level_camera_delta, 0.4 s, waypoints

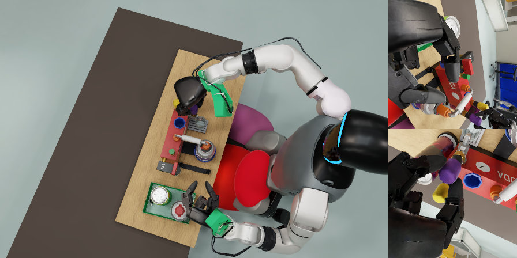R -5 921 312, 0 100 0, -77 0 -64, 23, tips 4 70 132, 2 103 125, -42 41 60. L 19 896 71, 4 8 100, 100 0 -4, 21, tips 5 -71 129, 1 -100 124, -42 -41 59. Camera 1110, 0 97 26, 100 0 0

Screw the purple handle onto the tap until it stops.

R502501501500560500477m500500500 L500500500500500500505t500499500i500502499
